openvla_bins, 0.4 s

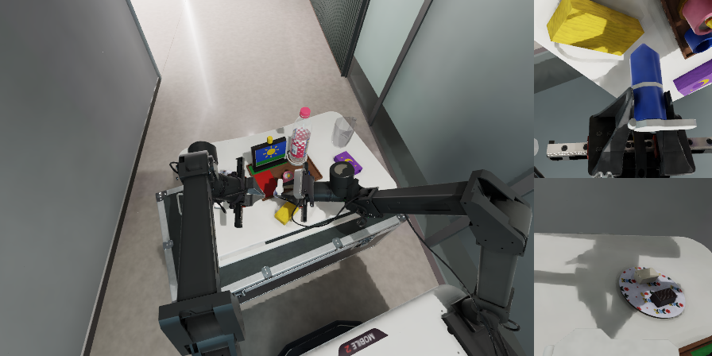R 35 39 690, -96 1 27, 8 -95 31, 22. L -15 47 619, 65 20 73, 1 -97 26, 0. Camera 709, 0 -56 -83

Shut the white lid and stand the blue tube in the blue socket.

152 102 142 111 141 142 0 128 128 128 128 128 128 0
